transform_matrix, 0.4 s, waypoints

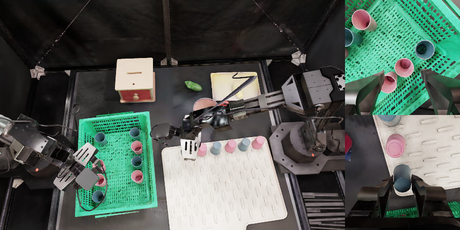R 4 -55 76, -1 9 -100, -99 11 2, 31. L -89 267 119, -11 -25 -96, -77 64 -8, 52. Camera -305 1 968, 45 0 -90, -5 -100 -2
right matrix: -0.115 -0.993 -0.009 0.004 -0.989 0.114 0.091 -0.055 -0.089 0.019 -0.996 0.076; gripper: 0.031
left matrix: -0.632 -0.767 -0.113 -0.089 -0.729 0.637 -0.252 0.267 0.265 -0.077 -0.961 0.119; gripper: 0.052

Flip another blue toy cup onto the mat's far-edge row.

right matrix: -0.116 -0.993 -0.032 0.005 -0.992 0.114 0.063 -0.057 -0.059 0.039 -0.997 0.063; gripper: 0.024
left matrix: -0.640 -0.765 -0.078 -0.090 -0.744 0.641 -0.185 0.267 0.192 -0.060 -0.980 0.103; gripper: 0.053
